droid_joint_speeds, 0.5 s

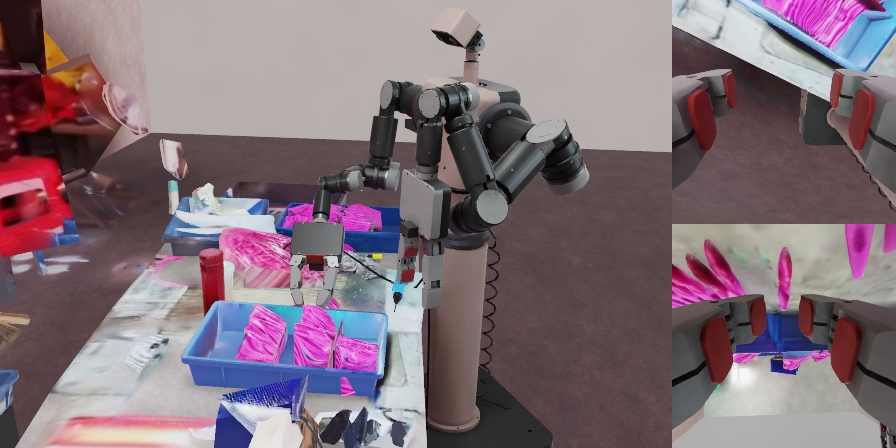R joints -79 97 -143 87 17 -43 -14, 485 76 33, 37 76 -54, -89 45 3, 38. L joints -148 -73 115 -115 -73 147 -71, 343 412 202, 1 -3 -100, -2 -100 3, 106. Camera 996 1677 874, -32 -88 -34, -94 34 0

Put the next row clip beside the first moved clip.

[0.00, -0.01, 0.00, 0.00, 0.01, 0.00, 0.00, 0.64, 0.00, 0.00, 0.00, 0.00, 0.00, 0.00, 0.00, 0.00]
